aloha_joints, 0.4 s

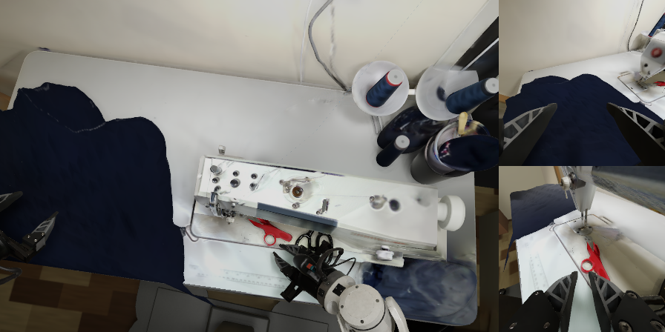R joints -128 -57 84 -124 -3 21 37, 247 -86 41, 41 65 -64, 85 -53 0, 20. L joints 129 -75 -151 -121 -8 29 -71, 254 416 182, 77 -28 -57, -36 -93 -2, 82. Camera 164 -26 985, 28 4 -96, 14 -99 0
[2.257, -1.317, -2.636, -2.120, -0.137, 0.500, -1.243, 1.00, -2.225, -0.994, 1.470, -2.166, -0.044, 0.372, 0.646, 0.24]

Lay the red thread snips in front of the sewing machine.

[2.257, -1.317, -2.636, -2.120, -0.137, 0.500, -1.243, 1.00, -2.134, -1.030, 1.383, -2.091, -0.083, 0.377, 0.634, 0.24]
